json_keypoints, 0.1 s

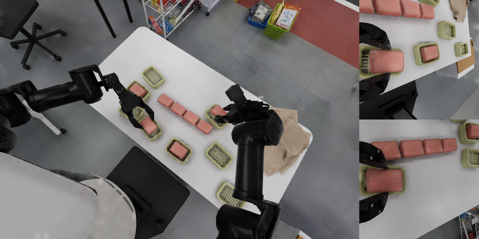R 587 -107 81, 8 46 -88, 98 -18 0, 54. L 327 135 81, -14 -68 -72, -98 21 -1, 53. Camera 263 -115 839, 22 18 -96, 62 -79 -1
{"right": {"points": [577.1, -162.9, 186.8, 551.0, -100.7, 80.9, 623.5, -113.8, 80.9]}, "left": {"points": [342.8, 216.9, 167.4, 290.6, 142.4, 80.8, 362.4, 127.3, 81.7]}}

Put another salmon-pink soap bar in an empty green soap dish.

{"right": {"points": [576.5, -164.8, 169.9, 557.7, -103.9, 64.1, 615.1, -114.5, 63.9]}, "left": {"points": [342.1, 218.3, 150.5, 296.8, 142.5, 64.2, 354.1, 130.4, 64.6]}}
